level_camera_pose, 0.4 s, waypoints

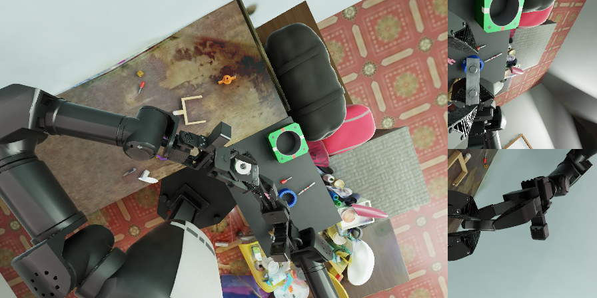R 107 569 -154, -48 -16 86, 81 -46 36, 13. L 104 568 -144, 87 33 -38, -6 -68 -73, 77. Camera 819, 0 99 -11, 100 0 0
R527642211452484586581454536013 L526642214587533462494432427077

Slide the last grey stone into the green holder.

R527642211452484586581454536000 L525641215587533463494432427077
